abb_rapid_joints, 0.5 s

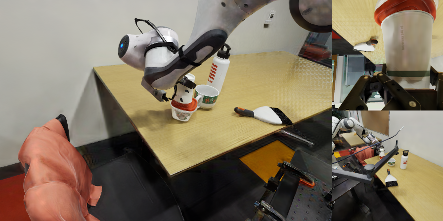R joints 16 55 -16 -80 -45 104 131, 648 -159 182, -21 -84 -49, 97 -26 2, 69. Camera 254 521 541, 48 -68 -55, -75 -64 14
MoveAbsJ [16.1,54.8,-16.2,-80.0,-45.4,103.6,131.4], vmax, fine, tool0;
g_MoveTo 69.4;

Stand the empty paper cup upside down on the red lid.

MoveAbsJ [15.7,57.5,-16.3,-76.7,-45.7,101.9,130.2], vmax, fine, tool0;
g_MoveTo 69.3;
